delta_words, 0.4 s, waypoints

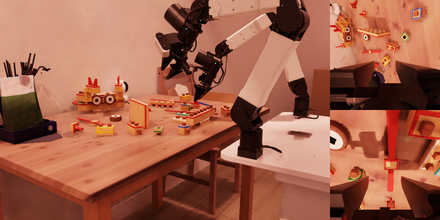R 152 256 1451, -40 90 16, -39 -1 -92, 54. L 5 99 1062, -41 76 50, 41 64 -65, 41. Camera 334, 0 21 98, 100 0 0

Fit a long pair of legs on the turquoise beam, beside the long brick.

R left 15 down 19 near 5 tipnear 1 ccw 1 tipright 6 close 1 L left 17 up 23 near 23 cw 3 tipleft 9 close 1
